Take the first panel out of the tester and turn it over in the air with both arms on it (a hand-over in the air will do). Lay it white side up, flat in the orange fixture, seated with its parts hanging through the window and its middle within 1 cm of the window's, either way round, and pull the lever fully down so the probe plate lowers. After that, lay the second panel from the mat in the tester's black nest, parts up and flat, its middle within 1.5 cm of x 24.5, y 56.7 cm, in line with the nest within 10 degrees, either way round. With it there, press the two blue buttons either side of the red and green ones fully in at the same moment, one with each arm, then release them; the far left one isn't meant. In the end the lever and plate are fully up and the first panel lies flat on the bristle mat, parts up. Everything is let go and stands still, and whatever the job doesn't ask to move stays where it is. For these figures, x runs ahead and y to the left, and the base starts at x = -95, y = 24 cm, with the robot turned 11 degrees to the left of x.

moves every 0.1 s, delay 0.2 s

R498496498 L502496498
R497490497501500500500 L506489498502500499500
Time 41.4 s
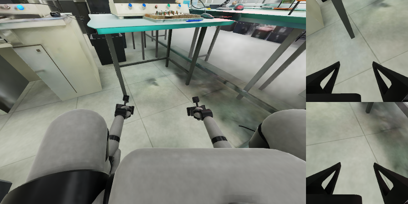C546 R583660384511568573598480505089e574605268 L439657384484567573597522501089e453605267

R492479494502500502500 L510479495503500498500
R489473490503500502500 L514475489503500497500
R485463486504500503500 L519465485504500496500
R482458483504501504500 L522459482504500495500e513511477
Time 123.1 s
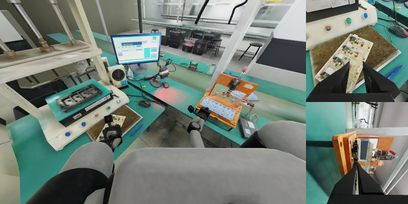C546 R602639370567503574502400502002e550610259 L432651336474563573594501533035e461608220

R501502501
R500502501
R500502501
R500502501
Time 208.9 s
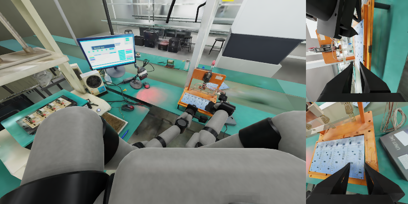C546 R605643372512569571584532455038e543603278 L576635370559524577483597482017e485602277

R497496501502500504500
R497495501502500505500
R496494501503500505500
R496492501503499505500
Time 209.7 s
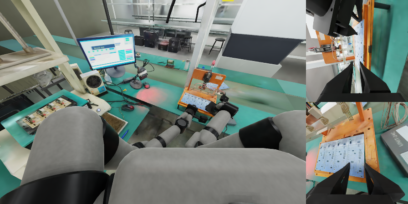C546 R605642371508568573580539455038e543603278 L576635370559524577483597482017e485602277

R498494504
R497495503
R497495504
R497495504
R497495503
R497495503
R497495503
R497495503
R497495503
R498496503
R498498502
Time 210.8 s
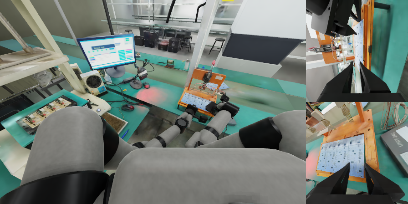C546 R605641371507568573580540455038e543602278 L576635370559524577483597482017e485602277

R498498502
R498498502
R499498502
R499498502
R499498502
R498498502
R498498502
R499498502
R499498502
R499496502501500502500
R498494502502500504500
R498491503503500505500
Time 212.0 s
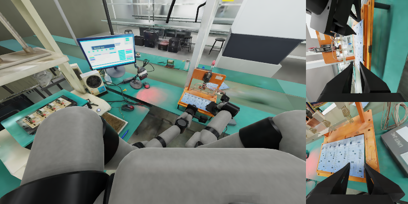C546 R605641371507567574580541455038e543602278 L576635370559524577483597482017e485602277

R499490502504500506500
R499488503504500506500
R499488503504500506500
R499487503504500506500
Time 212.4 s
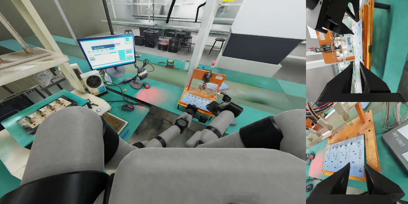C546 R605639371502565576576548457039e543602279 L576635370559524577483597482017e485602277

R499487503504500505500
R499489503503500504500
R499491502502500503500
R498494502
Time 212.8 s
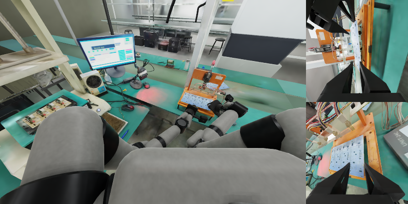C546 R605636371499562579572555458039e544601280 L576635370559524577483597482017e485602277

R499496502
R499497502
R498497502
R498498501
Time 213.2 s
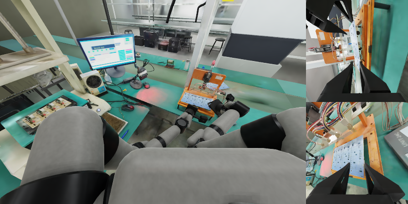C546 R605634371497561579571557459039e544601281 L576635370559524577483597482017e486601277

R498498501
R498498501
R498499501
R498499501
R499499501
R499499501
R498499501
R498499501
R499499501
R499499501 L501503502502501496500
R498499501 L502505505504502492500
R498499501 L502507507505502490500
R499499501 L503505506505501490500
R499499501 L505499507505501491500
R498499501 L506497507504502492500
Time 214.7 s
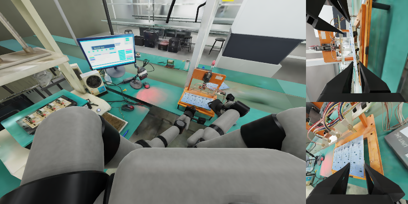C546 R605634371497561580571557459039e544601281 L576639371562515577492599486017e490600279

R498499501 L505497507504502492500
R499499501 L505498505504501491500
R500501502 L506506500503501492500
R500505502 L501512500501500496500
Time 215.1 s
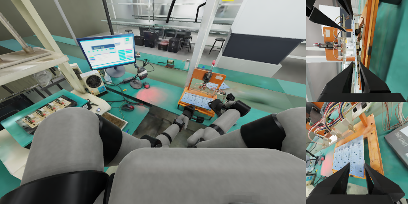C546 R605633371497561580571558459039e544601281 L578638374565505576502600492017e496598282

R499506502 L499509500
R498503502 L498503501
R498500502
R498500502
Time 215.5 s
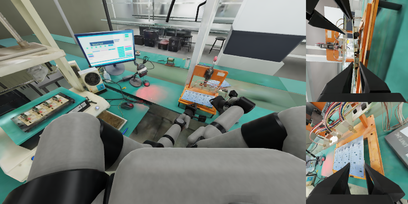C546 R603625373497560580570558459039e543598284 L577632374565501576507600494017e497597280

R499501502
R498501502
R499500502
R499500502
R499500502
R498501502
R498501502
R499501501
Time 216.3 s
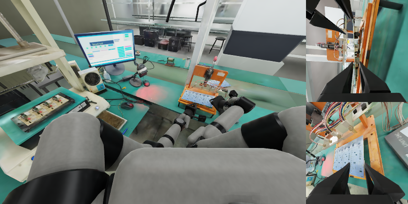C546 R603625373497560580570558459039e543598284 L577632375566500575507600494017e497597280

hold
L500500501
R499501501 L500499502
R499501501 L500498503499500499500
R499501501 L500497504
L500497506
L501497507
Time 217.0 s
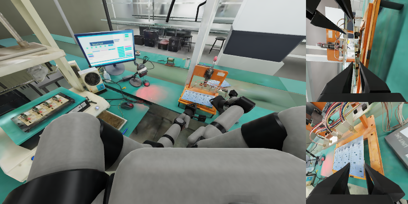C546 R603625373497560580571558459039e543598284 L577631375566500575508600494017e497597280

L503497507
L506500506
L507501505
L507501506
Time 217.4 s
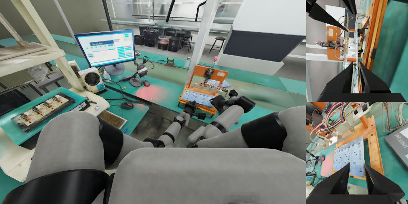C546 R603624373497560580571557459039e543598284 L577630378565499576508599494017e498596282

L506501505
L506499504e506502503
L505503500500500498483
L503503499499500499483
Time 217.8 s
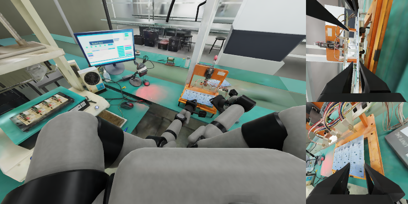C546 R603623373497561579571557459039e543598284 L578628380565500576507600494017e500594283

L502504497499501499494e499500501
L502501499e499496503
hold
L502499499
